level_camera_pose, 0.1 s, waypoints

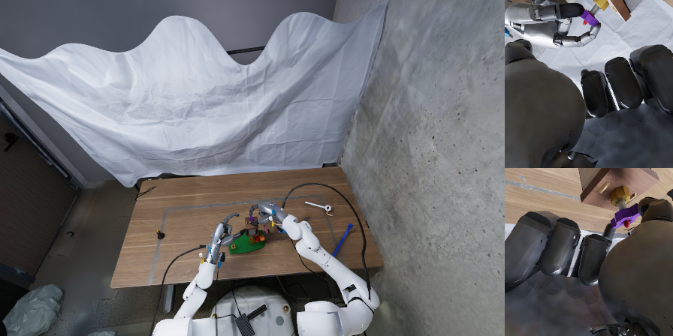R -33 1046 588, -50 87 -6, 8 -3 -100, 36, tips -71 -143 220, -71 -190 222, -31 -144 124, -10 -148 121, 4 -149 111. L -88 1005 534, 92 5 38, -38 1 93, 74, tips -62 120 229, -62 208 230, -23 143 133, -4 147 129, 11 154 118. Camera 1311, -2 75 67, 100 3 0
R492761397450587494508497400036t500500500i500500500m500500500r500500500l500500500 L478751384592505538462501593074t500500500i500500500m500500500r500500500l500500500

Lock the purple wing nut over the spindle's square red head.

R492765397451587494508497400000 L478751383592505538462502593076
